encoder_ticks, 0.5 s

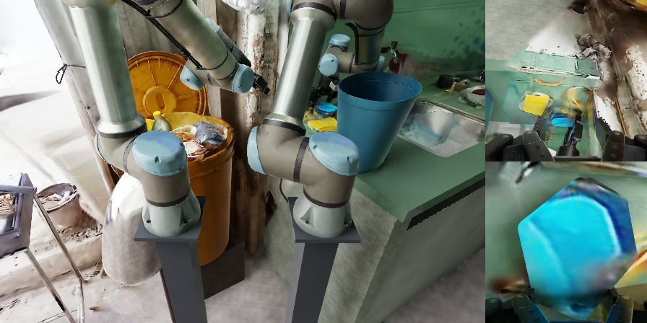R joints 65 -53 91 -139 -81 -42, 714 -345 28, 22 7 -97, -31 95 0, 71. L joints 54 -89 135 -180 -104 14, 467 -53 201, 41 -58 -71, 82 57 0, 61. Camera -565 2 576, 83 1 -56, 1 -100 0
2782,1449,3082,471,1126,1571,71,2665,1031,3587,2,865,2210,61

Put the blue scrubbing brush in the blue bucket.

2754,1310,3058,665,1119,1541,31,2665,1031,3587,2,865,2210,62
